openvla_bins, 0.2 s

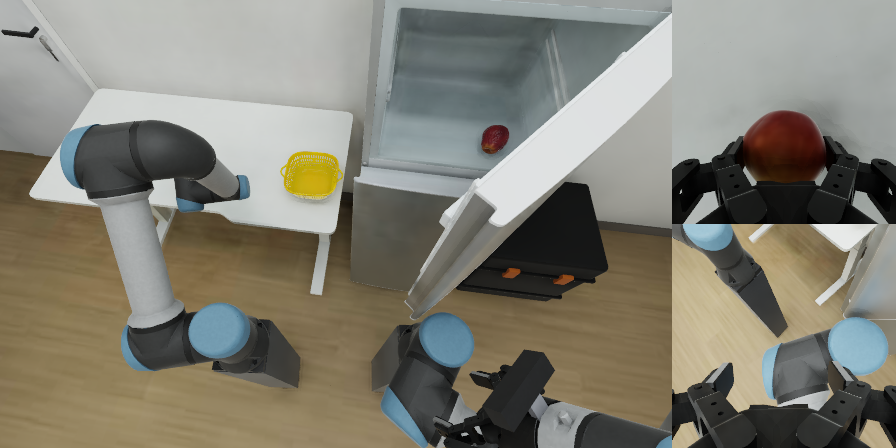R 183 262 511, -39 20 90, 74 -52 43, 85. L -542 -186 1294, -31 3 95, 82 51 25, 65. Camera 1116, -1 -47 -88

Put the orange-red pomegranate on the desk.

128 128 128 128 128 128 255 128 129 130 128 128 128 75
